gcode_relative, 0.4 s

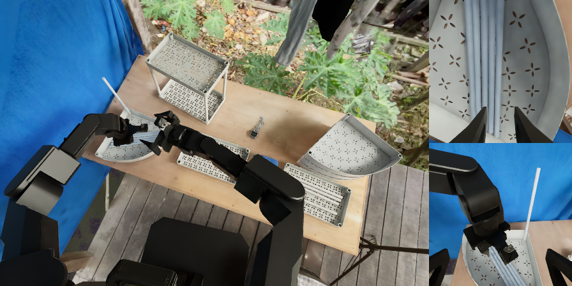R 460 198 268, 20 95 -22, 98 -20 0, 98. L 464 335 88, 8 -4 -100, -93 -37 -6, 27. Camera 191 -90 1026, 33 8 -94, 21 -98 -1

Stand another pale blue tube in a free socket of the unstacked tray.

T1 G91 G1 X0.0 Y0.0 Z0.0 A0.0 B0.0 C0.0 S99.5
T2 G91 G1 X-1.1 Y0.7 Z-21.5 A1.4 B2.3 C-1.3 S27.2
